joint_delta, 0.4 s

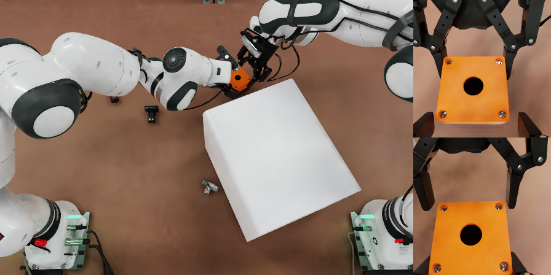R joints 23 38 7 -97 37 126 -118, 512 -96 75, -32 48 -82, 84 54 -1, 76. L joints -42 36 -9 -113 -1 183 10, 476 -47 89, 30 -47 -83, -84 -55 0, 89. Camera -112 18 1019, 38 2 -93, 0 -100 -2

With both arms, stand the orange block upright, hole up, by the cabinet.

R500500500500500500500460 L493522508521501512500500
